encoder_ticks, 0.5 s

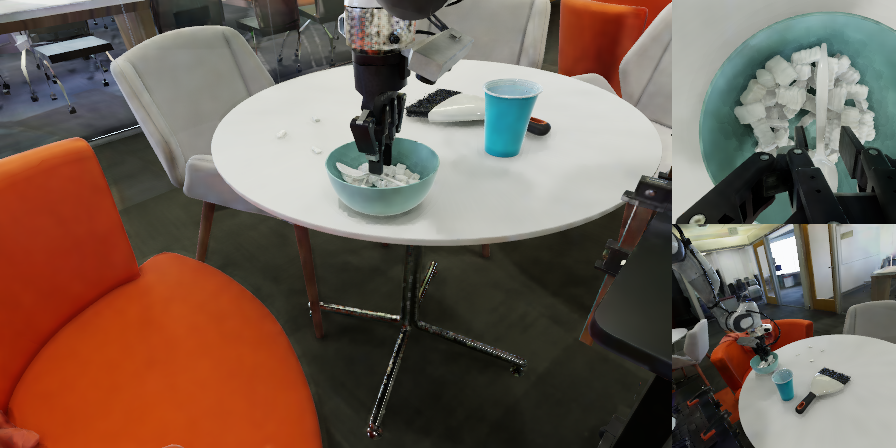R joints 18 38 -4 -122 7 159 -6, 541 136 67, -1 1 -100, -23 97 1, 30. Camera 175 601 372, 58 -57 -58, -73 -68 -7
2252,2479,2006,660,2124,3861,1985,30

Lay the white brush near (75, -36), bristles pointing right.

2143,2312,1998,597,2142,3758,1861,56
